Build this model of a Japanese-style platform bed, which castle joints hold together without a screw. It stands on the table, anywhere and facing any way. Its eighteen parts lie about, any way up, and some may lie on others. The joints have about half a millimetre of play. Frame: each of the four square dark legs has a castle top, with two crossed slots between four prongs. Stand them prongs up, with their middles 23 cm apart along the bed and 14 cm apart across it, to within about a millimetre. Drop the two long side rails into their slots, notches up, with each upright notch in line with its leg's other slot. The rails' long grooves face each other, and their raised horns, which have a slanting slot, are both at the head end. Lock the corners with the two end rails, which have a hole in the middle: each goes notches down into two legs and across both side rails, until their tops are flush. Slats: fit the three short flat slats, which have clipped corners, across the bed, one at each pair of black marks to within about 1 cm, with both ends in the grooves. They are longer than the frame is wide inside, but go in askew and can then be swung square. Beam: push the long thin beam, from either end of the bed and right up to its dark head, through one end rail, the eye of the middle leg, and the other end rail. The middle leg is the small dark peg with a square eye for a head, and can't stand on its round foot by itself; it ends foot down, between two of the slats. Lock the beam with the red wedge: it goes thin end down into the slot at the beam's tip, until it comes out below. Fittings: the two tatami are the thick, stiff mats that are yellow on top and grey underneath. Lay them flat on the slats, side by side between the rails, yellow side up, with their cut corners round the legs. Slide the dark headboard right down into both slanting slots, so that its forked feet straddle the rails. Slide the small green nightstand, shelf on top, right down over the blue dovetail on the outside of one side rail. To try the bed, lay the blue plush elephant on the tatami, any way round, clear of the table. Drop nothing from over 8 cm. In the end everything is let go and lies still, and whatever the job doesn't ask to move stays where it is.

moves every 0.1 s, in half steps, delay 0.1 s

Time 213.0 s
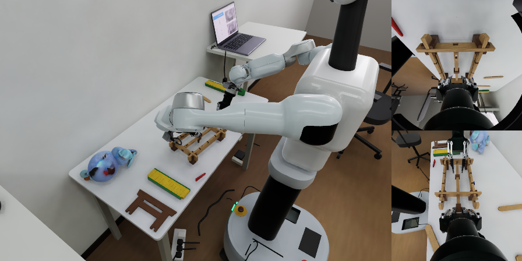C542 R532729520466587463427500568022e641631545 L504719492549571551429498570036e494608390

R507498514
R503500512
R501500509
R501500509
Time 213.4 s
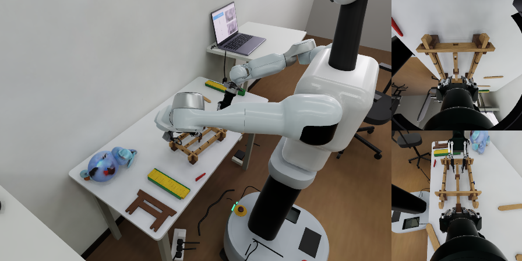C542 R532729520467587463426501568022e642631545 L504719492549571551429498570036e494608390

R501500509
R501500509
R501500509
R502500506
R501500504
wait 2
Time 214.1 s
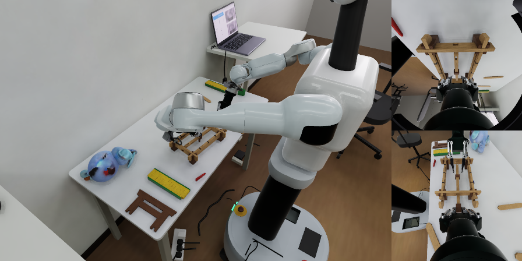C542 R533729521467587463427501568022e642631545 L504719492549571551429498570036e494608390

R496498498
R491496494
R488496489
R484496484
R485498481
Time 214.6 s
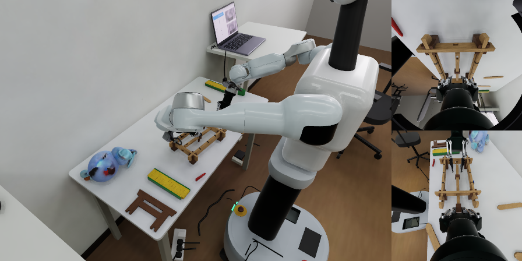C542 R532729521467587464427501568022e641631545 L504719492549571551429498570036e494608390

R484498480
R489496483
R488496482
R487496480
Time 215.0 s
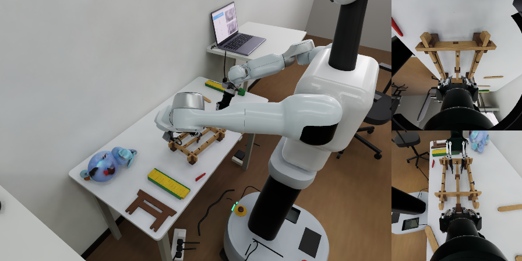C542 R530729519467587464427501569022e640631545 L504719492549571551429498570036e494608390

R483496478
R488496482
R491496487
R493496490
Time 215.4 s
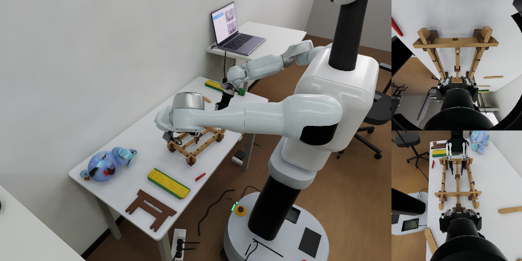C542 R529729518467587464427501568022e639632545 L504719492549571551429498570036e494608390

R493496490
R493496490
R494496492
R496498493
R498498494
